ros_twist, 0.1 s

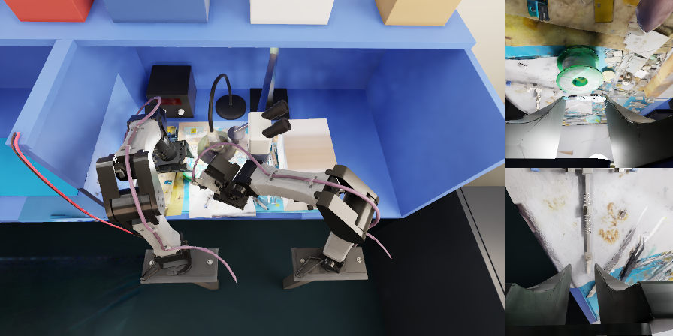R 187 59 38, 17 27 -95, 95 -31 9, 30. L 310 223 63, 4 -14 -99, 100 8 3, 50. Camera -117 33 852, 46 -3 -89, -2 -100 2

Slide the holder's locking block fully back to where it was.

right_twist: {linear: {x: -0.001, y: 0.002, z: -0.004}, angular: {x: 0.00, y: 0.03, z: 0.00}}
right_gripper: {position: 0.030}
left_twist: {linear: {x: 0.004, y: 0.001, z: -0.020}, angular: {x: 0.00, y: -0.03, z: -0.02}}
left_gripper: {position: 0.036}
